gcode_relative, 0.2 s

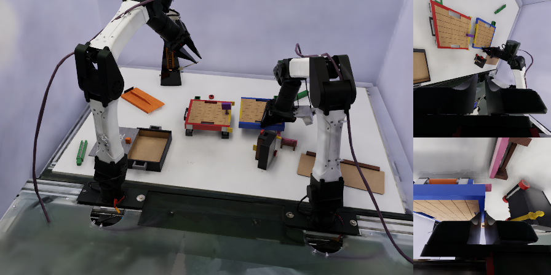R 347 -134 69, 4 18 -98, -100 -2 -4, 6. L 325 106 324, 41 -54 -73, 23 -72 66, 18. Camera -714 -79 863, 77 11 -63, 14 -99 0

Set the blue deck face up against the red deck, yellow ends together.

T1 G91 G1 X0.1 Y0.0 Z0.4 A0.0 B-0.1 C-0.2 S0.0
T2 G91 G1 X-0.3 Y-0.1 Z0.3 A0.0 B0.0 C0.0 S17.6
